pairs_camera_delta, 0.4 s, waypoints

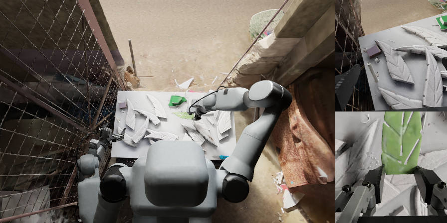R 163 30 1365, -18 26 95, 8 -96 28, 40. L -287 79 1211, 27 -55 79, 95 28 -12, 100. Camera 1389, -1 -31 -95

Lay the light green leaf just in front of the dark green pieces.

R: position x=-22 y=-11 z=+25 rotation rx=-2.1 ry=-3.0 rz=-7.1 grip=-7
